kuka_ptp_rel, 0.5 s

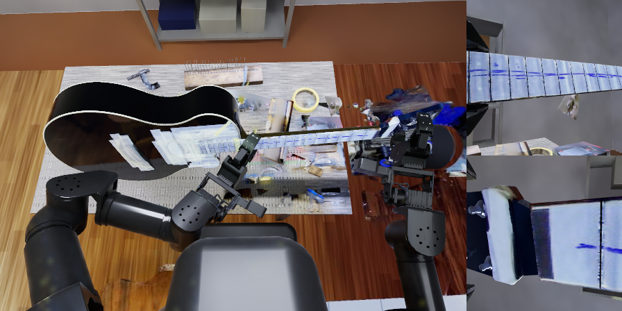R joints -153 -148 167 -119 59 14 -2, 476 -440 243, 98 -17 11, -10 4 99, 102. L joints -60 38 -114 -132 -19 67 34, 420 -31 223, 82 -57 9, 8 -4 -100, 54. Camera 154 -4 901, 31 4 -95, 1 -100 -4

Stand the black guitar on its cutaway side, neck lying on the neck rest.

R: PTP_REL {A1 -0.12, A2 -0.01, A3 0.07, A4 -0.09, A5 0.01, A6 0.10, A7 0.05}
R: GRIP(103.2)
L: PTP_REL {A1 -0.03, A2 -0.01, A3 -0.06, A4 0.06, A5 0.14, A6 -0.03, A7 0.16}
L: GRIP(11.4)
